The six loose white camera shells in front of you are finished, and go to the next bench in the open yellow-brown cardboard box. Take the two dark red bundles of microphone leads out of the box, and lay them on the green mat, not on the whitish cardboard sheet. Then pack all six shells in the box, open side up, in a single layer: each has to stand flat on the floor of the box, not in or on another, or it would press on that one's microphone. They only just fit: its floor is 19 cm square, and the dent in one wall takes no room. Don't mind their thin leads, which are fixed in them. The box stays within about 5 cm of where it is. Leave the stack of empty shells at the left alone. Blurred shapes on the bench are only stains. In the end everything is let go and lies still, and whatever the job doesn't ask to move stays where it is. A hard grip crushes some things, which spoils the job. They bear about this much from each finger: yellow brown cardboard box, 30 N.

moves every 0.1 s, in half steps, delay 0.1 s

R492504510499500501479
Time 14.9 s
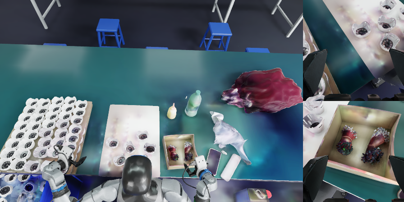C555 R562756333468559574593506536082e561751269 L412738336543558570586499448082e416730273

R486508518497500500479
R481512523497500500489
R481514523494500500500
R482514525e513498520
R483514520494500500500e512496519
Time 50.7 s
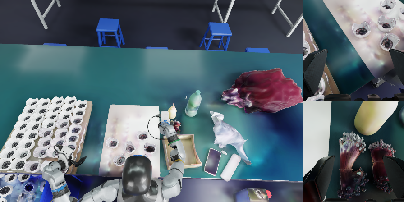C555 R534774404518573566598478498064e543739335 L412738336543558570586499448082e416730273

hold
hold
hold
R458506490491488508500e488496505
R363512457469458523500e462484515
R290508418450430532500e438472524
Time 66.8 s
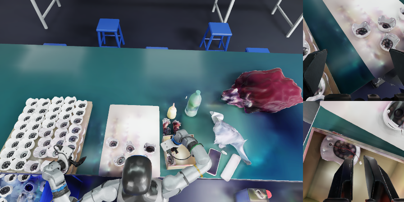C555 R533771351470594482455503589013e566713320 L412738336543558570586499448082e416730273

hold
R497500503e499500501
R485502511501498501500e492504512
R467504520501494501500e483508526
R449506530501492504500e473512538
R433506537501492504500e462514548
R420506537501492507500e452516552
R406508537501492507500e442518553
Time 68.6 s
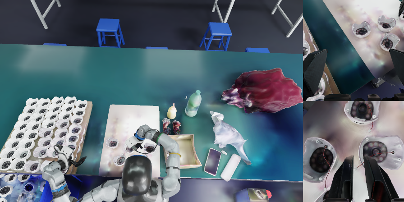C555 R478776355463588469437501578013e530723340 L412738336543558570586499448082e416730273

R494498503
hold
hold
hold
R501512501
R501524499
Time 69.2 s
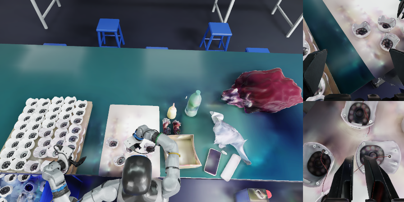C555 R476776355463588469437501578013e529724340 L412738336543558570586499448082e416730273

R503534500
R504538499
R506538500
R506536500501496499500
R506536500
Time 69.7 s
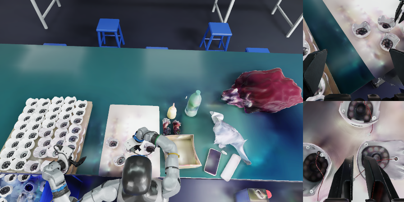C555 R476782354462587469438501578013e528727340 L412738336543558570586499448082e416730273

R504528502
R504522502
R504516502
R506512500
R504510499
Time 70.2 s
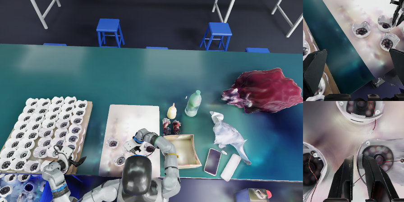C555 R476786355462587469437500578013e527730340 L412738336543558570586499448082e416730273

R504508499
R504508499501498499487
R504506499501498499487
R504506496
R506506497
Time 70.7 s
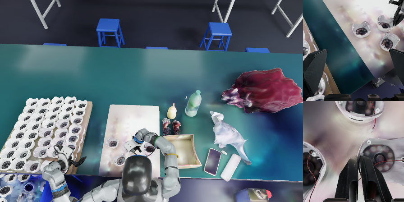C555 R476787355462587469437500577004e527730340 L412738336543558570586499448082e416730273

R504506499
R504494499
R503480497
R501470499
R497462500
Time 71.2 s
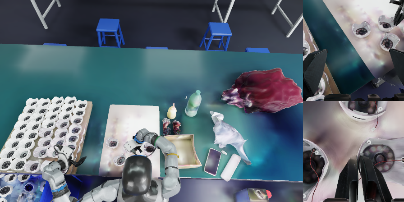C555 R477786355464588470436500577004e527730340 L412738336543558570586499448082e416730273

R493466501
R492464500
R490460501
R490454501
R490454501
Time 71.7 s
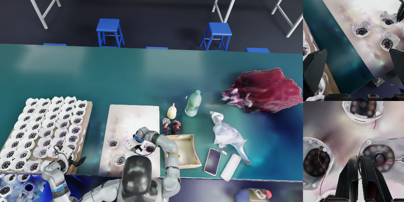C555 R478781355465589470436501577004e529726340 L412738336543558570586499448082e416730273

R492464500
R492474500
R492482500
R491484502
R491486502
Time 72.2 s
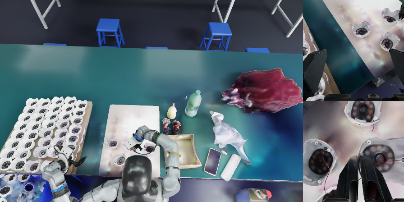C555 R478777354465589469436501577004e529723340 L412738336543558570586499448082e416730273

R491486502
R493488501
R496492501
R499496501
hold
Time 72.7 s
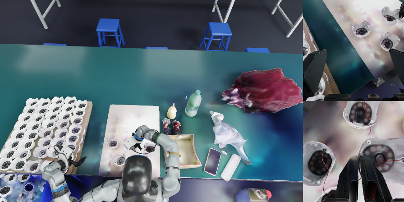C555 R477775355463588470436500577004e530723340 L412738336543558570586499448082e416730273

hold
R503500503e503500500
R514496506499506501497e513500499
R529492514497512503497e531500499
R546488518494518505497e548502494
R560488518494522508497e561504490
R575484521495526510497e573502482
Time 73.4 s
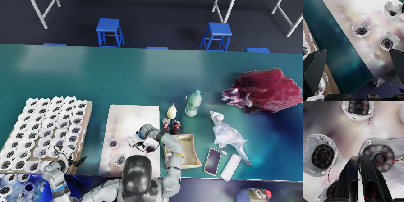C555 R483773358458586472444500583004e536723339 L412738336543558570586499448082e416730273

R587480518495528510497e579500474
R593478513495528510497e578498467
R597476506495528507497e578496458
R600474500498528504497e576492450
R601474492501528501497e569488442
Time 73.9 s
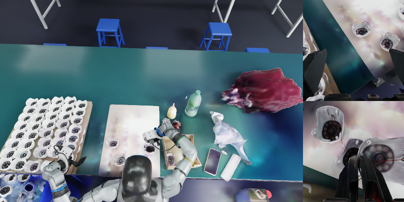C555 R506769363448583481466500594004e554722332 L412738336543558570586499448082e416730273

R600474488503526497497e562486438
R593476480503524497497e554484437
R582478477503520494497e542482440
R572480475503518492497e534480445
R555484474502514493497e523484454
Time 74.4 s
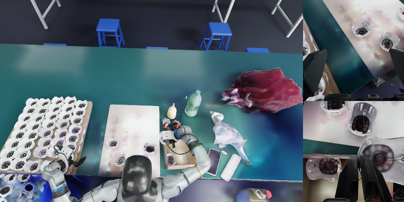C555 R529763360448586495488498599004e567718319 L412738336543558570586499448082e416730273

R543488479500510494497e516488464
R525494486500506497497e510492478
R510498493e505496490
R503502494
R503506497
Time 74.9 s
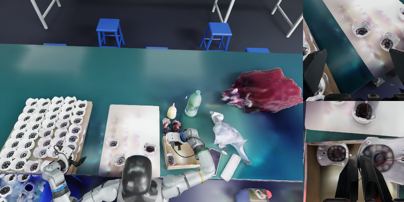C555 R536760357451587499493497600004e570715312 L412738336543558570586499448082e416730273

R503504497
R503506497
R503506497
R501504499
hold
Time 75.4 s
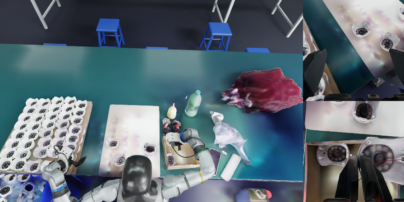C555 R536760357451587499493497600004e570715312 L412738336543558570586499448082e416730273

hold
R500514500
R501526501
R500534503501500499497
R500534503
R503534503503502497497
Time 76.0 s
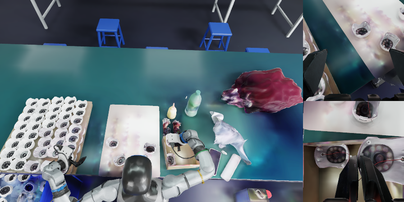C555 R536764357450587499495498600004e571717313 L412738336543558570586499448082e416730273

R501536501
R500526500
R499526501
R501528501
R501534501
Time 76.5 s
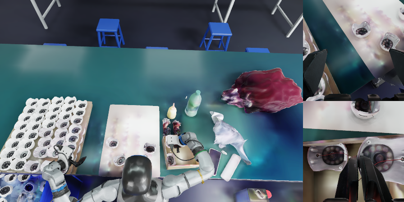C555 R536771357450587501496497600004e571719313 L412738336543558570586499448082e416730273

R503534500
R503536500
R503536500
R501526501
R499524501
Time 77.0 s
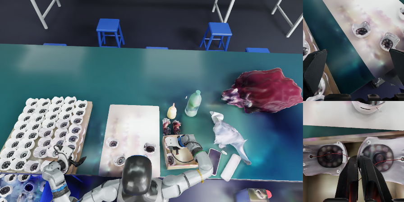C555 R536778357450587501496497600004e570722314 L412738336543558570586499448082e416730273

R494528503
R489532502
R494524503
R500520500
R501518499
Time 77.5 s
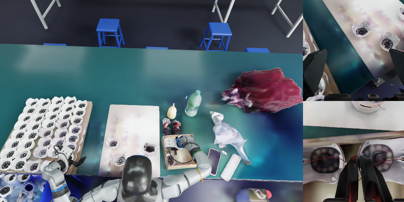C555 R534783358450587501496497600004e569725316 L412738336543558570586499448082e416730273

R501516499
R501512499
R501510499
R499506499
R499504499500498497514
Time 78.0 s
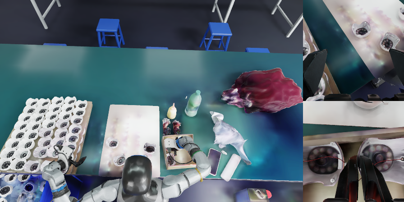C555 R534785358450587501496497600004e569726316 L412738336543558570586499448082e416730273

R500504497500498497509
R501504499500498497505
hold
hold
hold
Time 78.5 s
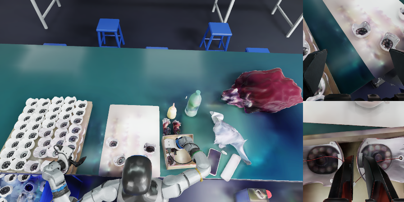C555 R535786358451587501496496600012e569726316 L412738336543558570586499448082e416730273

R500488500
R500476500
R499466499
R499464501
R494460503
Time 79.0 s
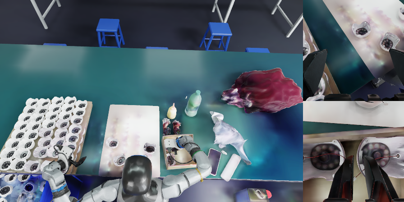C555 R535783358453588501495496600012e570724316 L412738336543558570586499448082e416730273

R494472503
R496472501
R497468503
R498460504
R497460503
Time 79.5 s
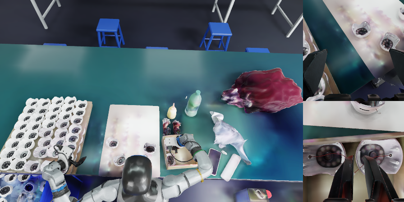C555 R535776358453588501495496600012e570721315 L412738336543558570586499448082e416730273

R497462500
R496472501
R496482501
R497490503
R497492503
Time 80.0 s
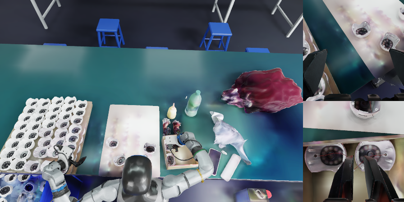C555 R535771358453588500495497600012e570719314 L412738336543558570586499448082e416730273

R497494503
R497494503
R498494504
R500494503
R499496501
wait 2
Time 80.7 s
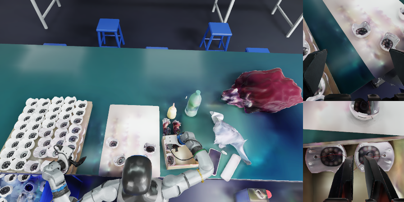C555 R535770358452588501495496600012e570719314 L412738336543558570586499448082e416730273

hold
R496500501500496500500e498502504
R479502503504484502500e495504513
R457504504508466503500e488508525
R438508500513446502500e478512539
R425512492516430499500e469514550
R416514485519416497500e459512556
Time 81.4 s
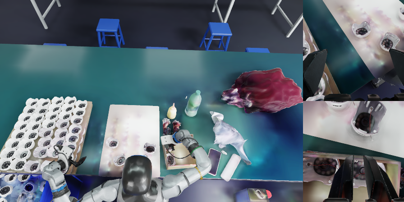C555 R525770359449586495473490596012e567720319 L412738336543558570586499448082e416730273

R413516473520404495500e449508560
R421520464520396490500e441504560
R434522457522390485500e432500556
R451526452522390480500e427494550
R470526455519392477500e426490543
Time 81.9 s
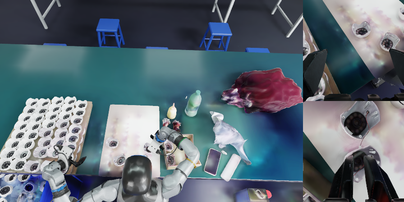C555 R505772352465590475414479546012e554721332 L412738336543558570586499448082e416730273

R486526461518398473500e428488533
R501522472517408471500e431488525
R511518482514424471500e443488517
R515516489511442476500e456490511
R514512495506462483500e470494506
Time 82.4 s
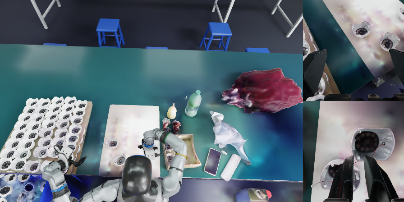C555 R501775344500597475403494476012e540718339 L412738336543558570586499448082e416730273

R513508499503482489500e486498502
R508506500502492493500
R506504500
R506504500
R504504499
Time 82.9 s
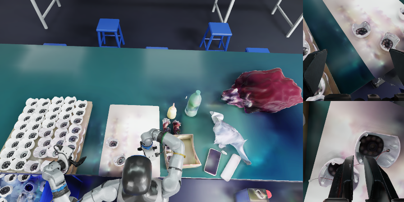C555 R502776344507597477406499465012e536718340 L412738336543558570586499448082e416730273

R504504499
R504504499
hold
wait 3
R500512500
R500524500
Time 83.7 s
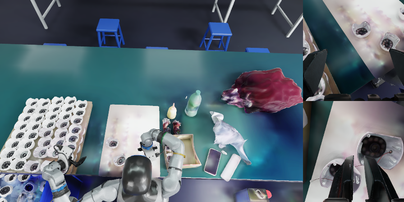C555 R502776344509597478407501464012e536718340 L412738336543558570586499448082e416730273

R500532500
R500534503
R500534503
R501536501
R501530501
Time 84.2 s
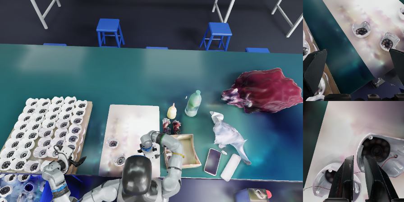C555 R502783343509597478407500464012e535722340 L412738336543558570586499448082e416730273

R501522501
R501518501
R503514500
R501510499
R501506499
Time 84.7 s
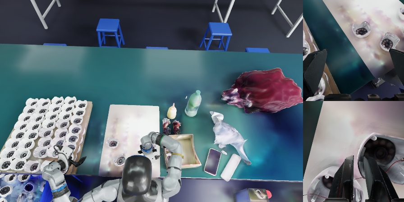C555 R502787344509597478407501464012e535725340 L412738336543558570586499448082e416730273

R501504499
R501504499499502501487
R500504497499502501487
hold
hold
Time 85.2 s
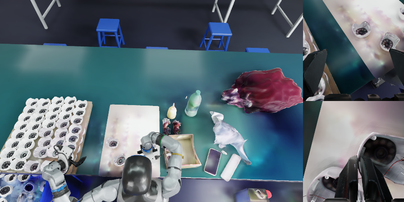C555 R502787344508597478407500464004e535725340 L412738336543558570586499448082e416730273

hold
R500490497
R500478497
R499468499
R496460501
R497460500
R496460498
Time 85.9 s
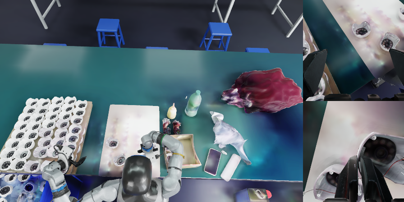C555 R503783344509597478406500465004e536722340 L412738336543558570586499448082e416730273

R496464498
R494464500e496464498
R496462498e494462497
R497462497
R499464496
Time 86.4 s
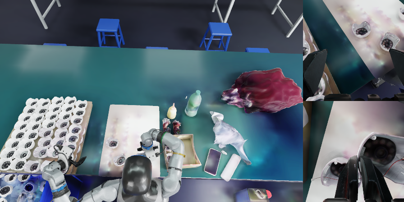C555 R503776344509597479406501465004e536716339 L412738336543558570586499448082e416730273

R497462497
R499460499
R499464499
R499476499e493474495
R499488499e493480495
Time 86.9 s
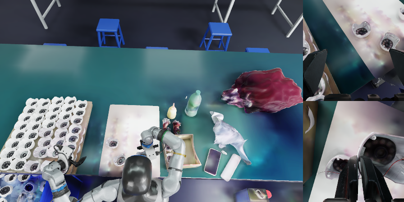C555 R503769344509597478406500465004e536711339 L412738336543558570586499448082e416730273

R499494499
R497496500
R496494501
R496494501
R497496500
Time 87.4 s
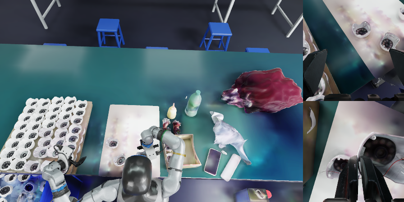C555 R503768343509597478406500465004e535709338 L412738336543558570586499448082e416730273

hold
hold
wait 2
R505498506500508500497e504498499
R522496521501528499497e520494495
R546494539504558499497e540490488
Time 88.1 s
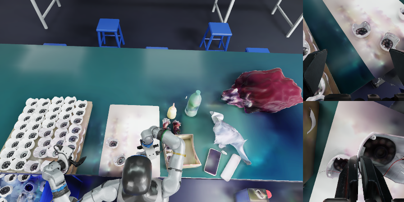C555 R503768344508597477405500467004e537709338 L412738336543558570586499448082e416730273

R571492554504588499497e561486477
R598490560504610499497e572484467
R618492558503624500497e577486457
R638492550501632501497e577488448
R647496534500632503497e571492441
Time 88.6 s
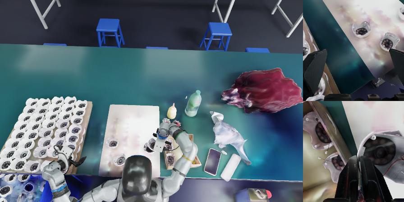C555 R523765356492598481409500541004e551706331 L412738336543558570586499448082e416730273

R644500515498624504497e564494439
R629504499496610504497e551498443
R604506489496586504497e536502454
R568506489496556501497e521502470
R534506493497526500497e509500486
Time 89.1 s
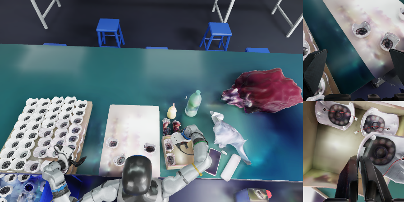C555 R551765359477597494470499595004e563705319 L412738336543558570586499448082e416730273

R513504499499510499497
R507502502
R504500502
R504502502
R503502500
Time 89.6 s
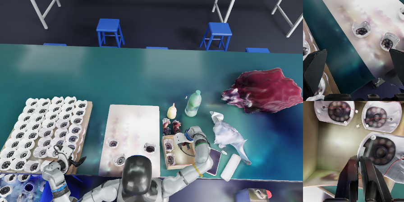C555 R553765359476597495477500597004e564705317 L412738336543558570586499448082e416730273

hold
hold
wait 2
R501514499
R503526500
R503532500501500499497
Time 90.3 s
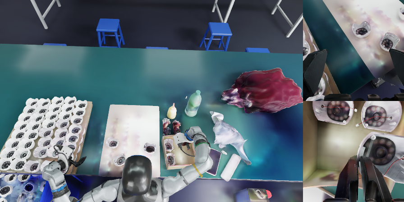C555 R553766359476597495478500598004e564705318 L412738336543558570586499448082e416730273

R503530503
R501532501504500499497
R501534499
R501534499
R500532500
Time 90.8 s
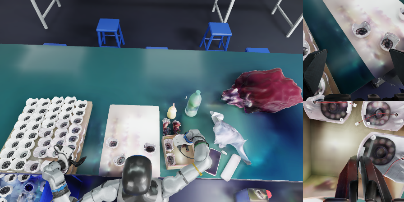C555 R553774359476597497479498598004e564708319 L412738336543558570586499448082e416730273

R501532501
R503532500
R499532501
R497530503
R493530504
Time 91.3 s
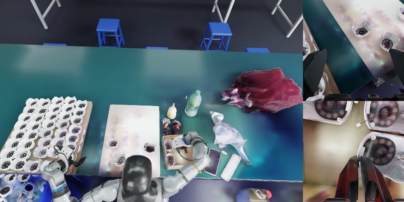C555 R553781359476597496479498598004e564711322 L412738336543558570586499448082e416730273

R497518503
R501514501
R504514502
R503514500
R501508501
